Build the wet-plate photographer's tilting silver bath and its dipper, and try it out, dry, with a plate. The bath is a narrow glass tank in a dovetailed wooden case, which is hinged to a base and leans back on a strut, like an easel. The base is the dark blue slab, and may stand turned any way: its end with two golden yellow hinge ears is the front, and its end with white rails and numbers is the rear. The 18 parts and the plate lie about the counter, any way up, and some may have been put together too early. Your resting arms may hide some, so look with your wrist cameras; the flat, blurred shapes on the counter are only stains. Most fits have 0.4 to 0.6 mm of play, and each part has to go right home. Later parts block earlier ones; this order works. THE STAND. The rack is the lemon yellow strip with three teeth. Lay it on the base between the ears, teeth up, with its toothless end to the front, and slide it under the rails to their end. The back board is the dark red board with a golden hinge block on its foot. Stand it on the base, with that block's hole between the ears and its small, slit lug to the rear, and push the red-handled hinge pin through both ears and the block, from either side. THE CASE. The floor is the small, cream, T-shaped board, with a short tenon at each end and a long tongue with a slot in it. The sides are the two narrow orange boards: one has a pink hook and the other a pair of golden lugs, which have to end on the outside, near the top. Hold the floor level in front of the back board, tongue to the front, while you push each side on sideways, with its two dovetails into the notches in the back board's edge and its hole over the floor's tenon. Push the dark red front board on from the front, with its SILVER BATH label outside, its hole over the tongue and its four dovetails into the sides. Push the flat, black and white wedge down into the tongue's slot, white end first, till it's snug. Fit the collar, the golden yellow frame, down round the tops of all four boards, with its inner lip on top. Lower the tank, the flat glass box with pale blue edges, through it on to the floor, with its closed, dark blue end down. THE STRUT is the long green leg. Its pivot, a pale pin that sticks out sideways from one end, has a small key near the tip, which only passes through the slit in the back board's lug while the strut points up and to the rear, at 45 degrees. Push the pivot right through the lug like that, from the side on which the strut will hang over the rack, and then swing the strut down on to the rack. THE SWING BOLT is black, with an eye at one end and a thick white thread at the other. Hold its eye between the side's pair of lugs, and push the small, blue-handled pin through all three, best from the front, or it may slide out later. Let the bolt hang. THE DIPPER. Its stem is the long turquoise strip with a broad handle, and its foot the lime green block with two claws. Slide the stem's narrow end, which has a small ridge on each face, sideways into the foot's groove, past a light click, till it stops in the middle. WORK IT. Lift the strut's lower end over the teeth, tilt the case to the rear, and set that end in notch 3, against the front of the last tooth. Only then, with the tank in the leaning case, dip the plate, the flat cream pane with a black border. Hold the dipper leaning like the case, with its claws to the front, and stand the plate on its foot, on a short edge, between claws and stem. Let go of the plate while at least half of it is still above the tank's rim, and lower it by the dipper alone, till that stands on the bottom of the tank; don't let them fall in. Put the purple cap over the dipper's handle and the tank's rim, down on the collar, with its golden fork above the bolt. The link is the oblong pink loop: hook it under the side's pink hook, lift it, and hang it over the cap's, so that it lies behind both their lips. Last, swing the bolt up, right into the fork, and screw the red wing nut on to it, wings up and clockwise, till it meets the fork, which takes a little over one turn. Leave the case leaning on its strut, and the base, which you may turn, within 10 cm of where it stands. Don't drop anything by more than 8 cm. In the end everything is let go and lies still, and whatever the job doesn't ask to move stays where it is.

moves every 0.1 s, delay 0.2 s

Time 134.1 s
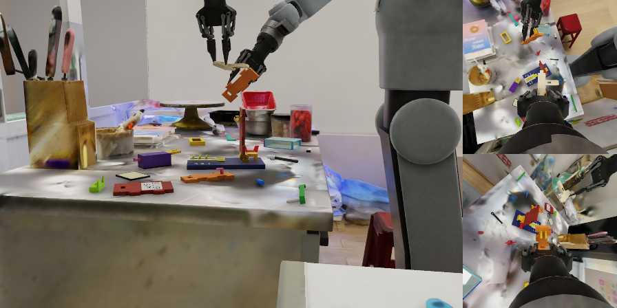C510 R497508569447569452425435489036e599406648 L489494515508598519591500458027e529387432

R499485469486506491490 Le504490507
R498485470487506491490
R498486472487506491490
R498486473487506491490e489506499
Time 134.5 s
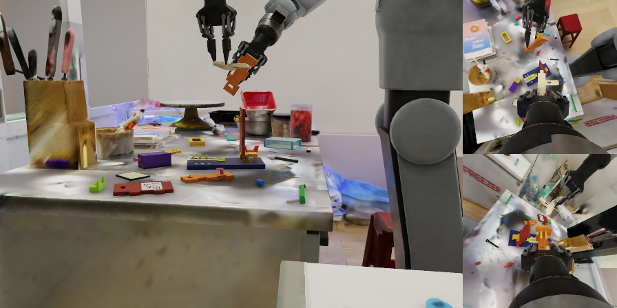C510 R497501555451565441416448512036e595407647 L489494515508598519591500458027e530385433

R498488476487506489490
R497487476487506489490
R496489479488506490490 Le504492507
R498491482490505490490 Le504492507
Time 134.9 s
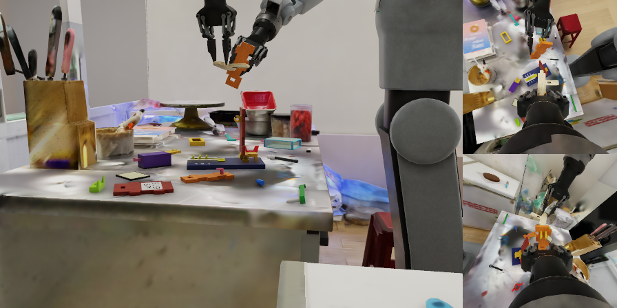C510 R497496544456560433410466529036e591408646 L490494515509598519591500458027e530385434

R498494489493503493490
R497494491494502495490
R497494491493503493490
R497494491494503494490
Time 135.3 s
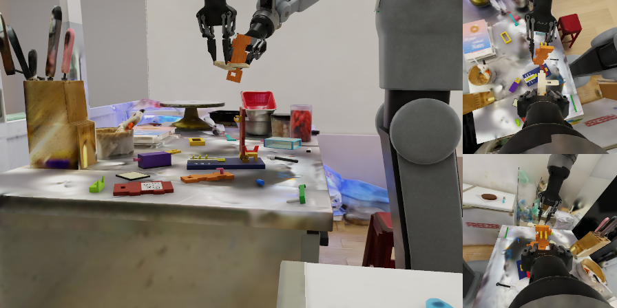C510 R497494539459557429409479536036e588409646 L490494515509598519591500458027e531383435

R497496494496502496490
R498497496496502496490
R498497496495502495490e498506501 Le503494505
R498497496495502495490 Le503494506
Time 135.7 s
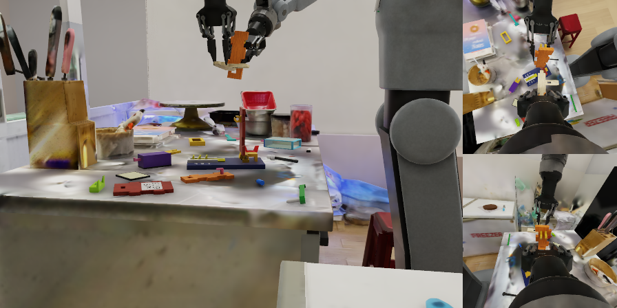C510 R497492536461555426409489540036e586410645 L490494515509598519591500458027e531383435

R497496497495502495490
R497496497496502495490
R496497499497502497490
R497498499
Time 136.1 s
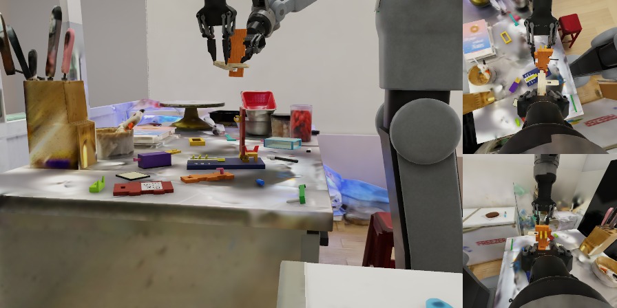C510 R497491534464553423410500543036e585412646 L490494515508598519591500458027e531382436

R498499500
R498498500
R498498501
R498498501
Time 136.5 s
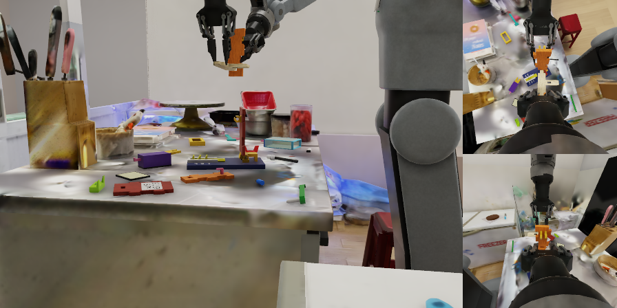C510 R497491534464552423410501543036e584412645 L490494515509598519591500458027e532382436

R498499501
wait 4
L499499503
L499499505500501499490
L499499504
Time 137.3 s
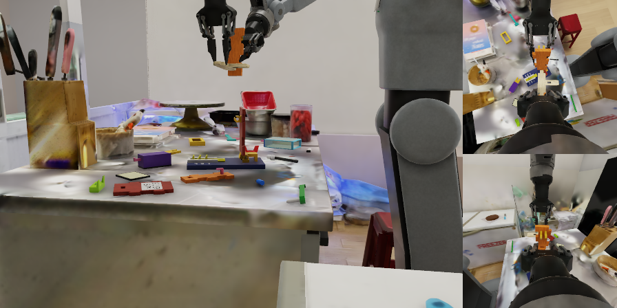C510 R497491534463552423410501543036e585412645 L489494515509598519591500458027e531382437

L500499504
L501500504
L502500503
L501501502
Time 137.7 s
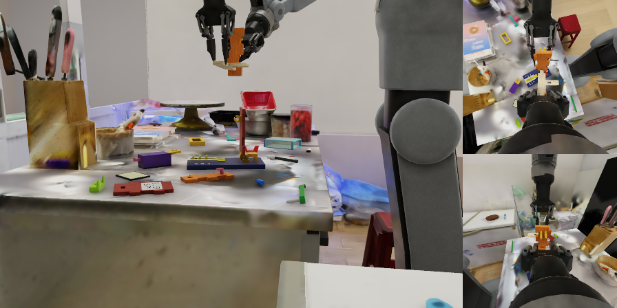C510 R497491534463552423410501543036e585412645 L490494517510598519590499457027e531382438

L501500503
L502500503
L502500502
L501501502
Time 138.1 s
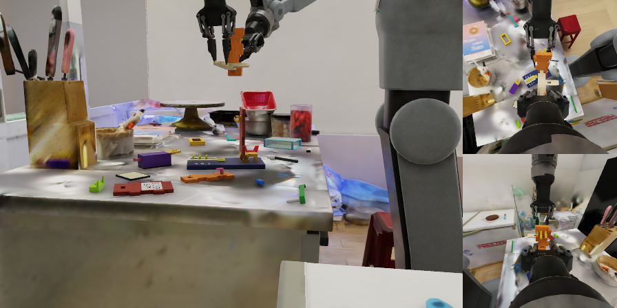C510 R497491534463552423410501543036e585412645 L490494517509598519590499457027e531381439

L502501503e501497506
L502501504e501496507
L501501502
L502501502
